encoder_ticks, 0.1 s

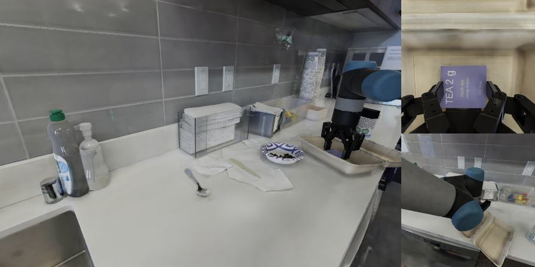R joints -230 -80 119 -129 -90 65, 411 -280 37, 1 -1 -100, -91 42 -1, 63. Camera 228 491 341, 73 -59 -35, -63 -78 0
-567,1132,3405,577,1021,2786,63

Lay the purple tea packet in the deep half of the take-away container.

-570,1149,3415,556,1021,2782,53
